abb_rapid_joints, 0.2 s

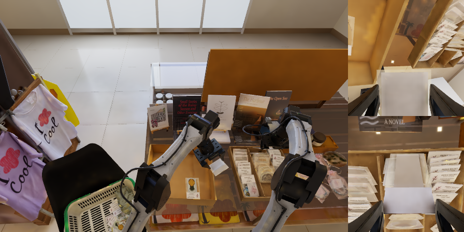R joints -27 122 114 -73 -4 -25, 406 -424 138, 18 -1 -98, -3 -100 1, 59. L joints -41 133 137 -84 28 -63, 313 -142 179, -18 -46 -87, 37 -85 37, 60. Camera -51 53 876, 67 -4 -74, -4 -100 2
T_ROB_R: MoveAbsJ [-27.1,121.6,113.8,-72.6,-4.1,-25.4], vmax, fine, tool0;
T_ROB_R: g_MoveTo 59.3;
T_ROB_L: MoveAbsJ [-40.5,132.9,137.0,-83.8,27.8,-62.7], vmax, fine, tool0;
T_ROB_L: g_MoveTo 60.3;

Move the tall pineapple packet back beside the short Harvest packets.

T_ROB_R: MoveAbsJ [-27.0,121.2,114.9,-76.0,-4.0,-25.8], vmax, fine, tool0;
T_ROB_R: g_MoveTo 52.5;
T_ROB_L: g_MoveTo 53.7;
